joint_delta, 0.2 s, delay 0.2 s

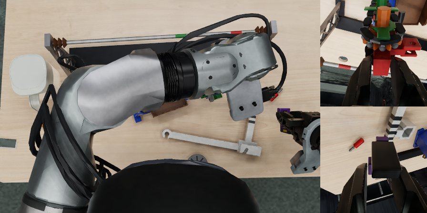R joints -53 -78 103 0 -72 15 -5, 233 -237 92, 50 30 -81, -8 95 30, 24. L joints -115 7 -98 26 -3 11 -75, 297 -74 231, 25 9 -96, -34 94 0, 20. Camera 109 20 821, 18 0 -98, 2 -100 0

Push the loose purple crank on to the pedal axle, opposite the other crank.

R497447464416679435476476 L502503498505501487500480
